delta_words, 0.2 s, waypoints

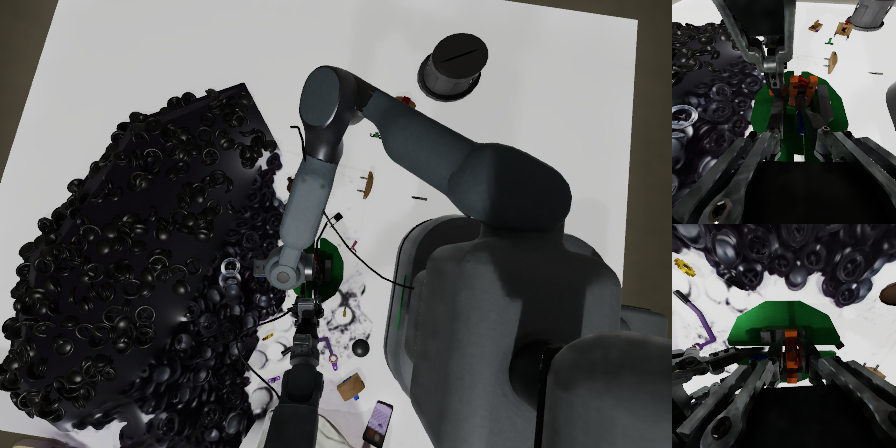R -100 1000 -14, 2 100 0, 0 0 100, 22. L -79 996 -61, 0 62 79, 100 -1 1, 26. Camera 1187, 0 99 12, 100 0 0

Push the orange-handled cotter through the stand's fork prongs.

R right 0 close 1 L right 3 down 3 near 1 tipaway 2 cw 1
